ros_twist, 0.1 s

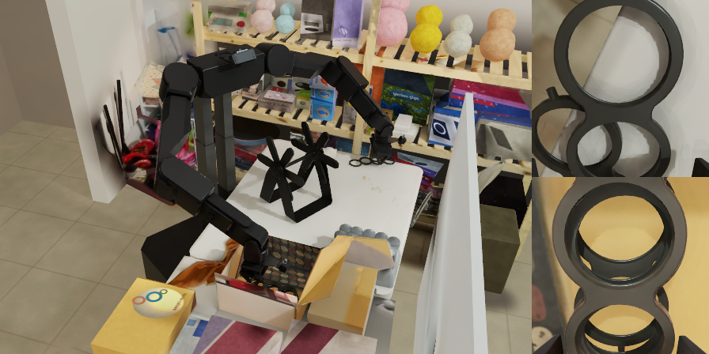R 631 -263 39, 0 1 -100, 50 -87 -1, 58. L 362 605 30, -12 5 -99, 83 -54 -13, 77. Base. Camera 1570 -962 1233, -65 51 -56, 62 79 0

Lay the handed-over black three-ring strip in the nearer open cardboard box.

right_twist: {linear: {x: 0.000, y: 0.000, z: 0.000}, angular: {x: 0.00, y: 0.00, z: 0.00}}
right_gripper: {position: 0.078}
left_twist: {linear: {x: -0.008, y: 0.007, z: -0.025}, angular: {x: -0.02, y: 0.01, z: 0.05}}
left_gripper: {position: 0.078}
cmd_vel: {linear: {x: 0.000, y: 0.000}, angular: {z: 0.00}}
